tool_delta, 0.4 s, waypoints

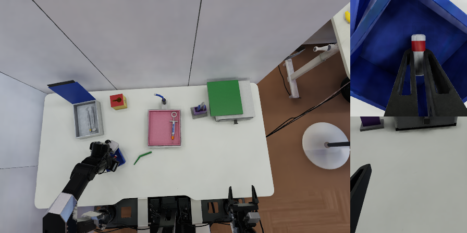R 285 850 -151, -2 3 100, 100 7 2, 97. L -318 927 -24, 8 98 16, 90 0 -44, 11. Camera 960, -1 98 20, 100 1 0

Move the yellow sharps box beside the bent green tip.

L499500501500499500514
